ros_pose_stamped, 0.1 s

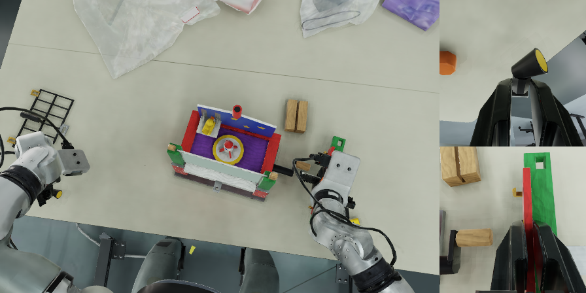R 321 -206 61, 70 -10 -70, -15 -99 -1, 6. L 176 353 49, -36 19 -91, -76 -63 16, 13. Camera 141 -16 837, 24 4 -97, 17 -98 0
right_pose: {position: {x: 0.3210, y: -0.2062, z: 0.0612}, orientation: {x: 0.920, y: -0.073, z: 0.384, w: 0.023}}
right_gripper: {position: 0.0059}
left_pose: {position: {x: 0.1757, y: 0.3533, z: 0.0485}, orientation: {x: -0.878, y: 0.431, z: 0.207, w: 0.008}}
left_gripper: {position: 0.0131}

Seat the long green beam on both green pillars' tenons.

right_pose: {position: {x: 0.3256, y: -0.2224, z: 0.0871}, orientation: {x: 0.917, y: 0.007, z: 0.398, w: -0.010}}
right_gripper: {position: 0.0000}
left_pose: {position: {x: 0.1881, y: 0.3610, z: 0.0618}, orientation: {x: -0.861, y: 0.467, z: 0.178, w: 0.092}}
left_gripper: {position: 0.0000}
